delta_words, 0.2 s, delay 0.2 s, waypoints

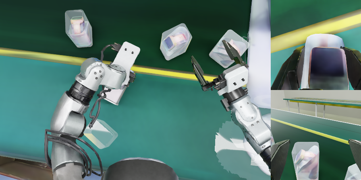R 157 676 199, -45 0 89, 89 2 45, 81. L -66 835 183, 11 96 27, 89 3 -45, 48. Camera 874, -4 99 15, 100 4 0

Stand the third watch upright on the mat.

R left 1 up 1 tipright 1 open 1 L left 1 up 36 away 14 tipaway 13 tipright 8 close 15
